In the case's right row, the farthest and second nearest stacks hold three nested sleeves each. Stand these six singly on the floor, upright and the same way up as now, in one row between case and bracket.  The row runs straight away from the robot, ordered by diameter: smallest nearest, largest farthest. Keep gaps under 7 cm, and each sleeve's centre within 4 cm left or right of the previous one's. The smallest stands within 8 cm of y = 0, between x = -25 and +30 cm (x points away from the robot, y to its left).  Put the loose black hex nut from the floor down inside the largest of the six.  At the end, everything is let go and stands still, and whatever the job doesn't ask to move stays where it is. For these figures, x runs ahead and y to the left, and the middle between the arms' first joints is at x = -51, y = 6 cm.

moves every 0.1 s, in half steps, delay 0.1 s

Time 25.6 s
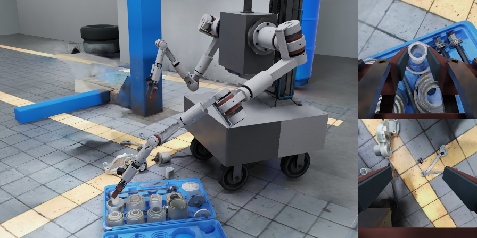C520 R456655771473596490468501595078e523644811 L429713599446583512522500598031e543594574

L498470499
L498480499
L498492499
hold
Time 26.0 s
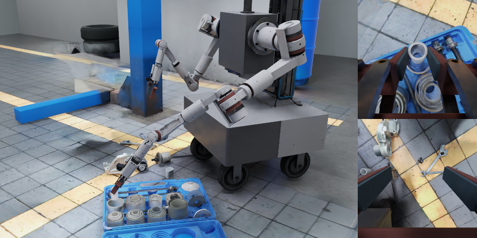C520 R456655771473596490468501595078e523644811 L429708599446583512522500598031e543591571

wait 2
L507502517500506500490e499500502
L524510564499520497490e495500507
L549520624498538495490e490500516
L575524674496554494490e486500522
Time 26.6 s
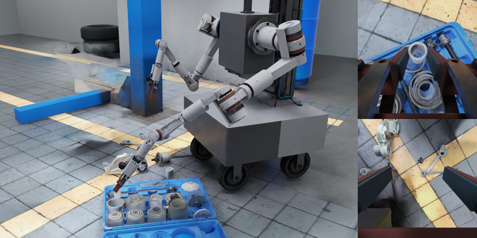C520 R456655771473596490468501595078e523644811 L433709608448584517532501595031e543591571

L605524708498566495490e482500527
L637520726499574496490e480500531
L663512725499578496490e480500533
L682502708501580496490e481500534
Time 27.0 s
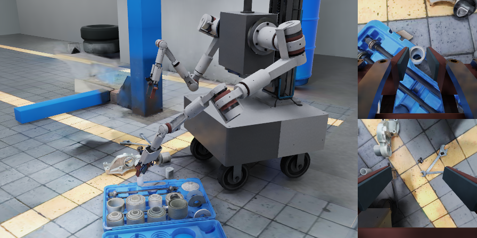C520 R456655771473596490468501595078e523644811 L460713658467585541579501561021e539591578

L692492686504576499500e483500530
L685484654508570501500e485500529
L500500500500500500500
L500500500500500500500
